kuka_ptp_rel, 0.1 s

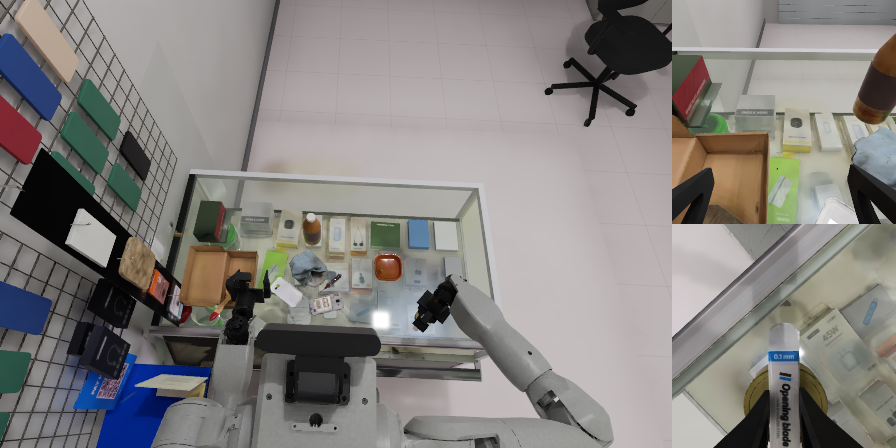R joints -7 -66 37 107 21 22 77, 361 -327 41, -23 19 -95, 64 77 0, 19. L joints -30 4 3 -126 5 26 0, 449 250 147, 93 0 -36, 1 -100 1, 89. Camera 57 -16 1336, 44 0 -90, 5 -100 2

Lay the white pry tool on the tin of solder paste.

R: PTP_REL {A1 -0.02, A2 0.05, A3 0.07, A4 -0.20, A5 0.09, A6 0.03, A7 -0.01}
R: GRIP(13.6)
